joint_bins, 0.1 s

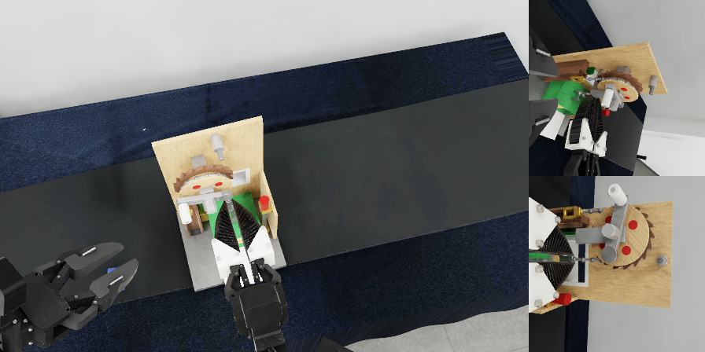R joints -2 -11 52 -78 -18 -12 -45, 516 0 148, 96 4 -26, 5 -100 0, 10. L joints 2 52 -23 -97 30 1 -34, 436 176 237, 50 -76 -42, -83 -55 0, 26. Camera 151 24 1007, 43 -10 -90, -22 -97 0

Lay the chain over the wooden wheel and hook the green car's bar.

127 130 128 131 128 127 128 0 128 128 128 128 128 128 128 81
